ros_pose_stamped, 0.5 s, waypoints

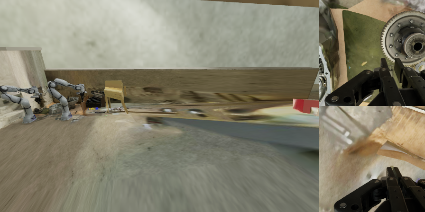R 170 -571 259, -13 9 -99, 91 40 -9, 5. L 331 283 214, 0 0 -100, -1 100 0, 17. Camera -2819 -1555 1229, 92 -17 -36, -19 -98 0
right_pose: {position: {x: 0.1703, y: -0.5712, z: 0.2586}, orientation: {x: -0.548, y: -0.833, z: -0.002, w: 0.082}}
right_gripper: {position: 0.0048}
left_pose: {position: {x: 0.3308, y: 0.2828, z: 0.2141}, orientation: {x: 0.003, y: -1.000, z: 0.001, w: 0.002}}
left_gripper: {position: 0.0170}

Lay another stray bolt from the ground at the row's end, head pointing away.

right_pose: {position: {x: 0.2182, y: -0.3991, z: 0.2748}, orientation: {x: -0.418, y: -0.905, z: -0.001, w: 0.073}}
right_gripper: {position: 0.0000}
left_pose: {position: {x: 0.3310, y: 0.2829, z: 0.2139}, orientation: {x: 0.003, y: -1.000, z: 0.001, w: 0.001}}
left_gripper: {position: 0.0175}
